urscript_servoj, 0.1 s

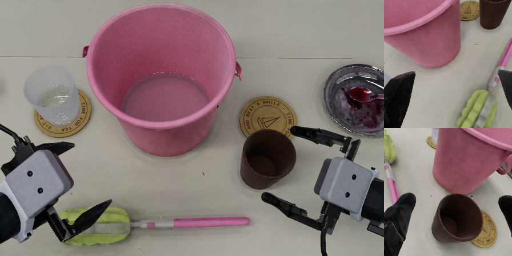R joints -38 -94 63 2 62 -38 40, 284 -177 153, 46 81 -37, 87 -34 34, 82. L joints -29 66 7 -51 -87 70 7, 254 82 171, 60 -59 -54, -77 -60 -21, 83. Camera 82 -59 693, 42 2 -91, 4 -100 0
servoj([-0.6680, -1.6393, 1.1077, 0.0307, 1.0773, -0.6575, 0.6914]) # right
rq_move(3) # right
servoj([-0.5077, 1.1520, 0.1219, -0.8982, -1.5128, 1.2262, 0.1241]) # left
rq_move(3) # left

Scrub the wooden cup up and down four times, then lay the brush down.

servoj([-0.5063, -1.5390, 1.1702, 0.1295, 1.1835, -0.8313, 0.6391]) # right
rq_move(1) # right
servoj([-0.7294, 1.1377, -0.1899, -0.8468, -1.5089, 1.2813, 0.1310]) # left
rq_move(0) # left
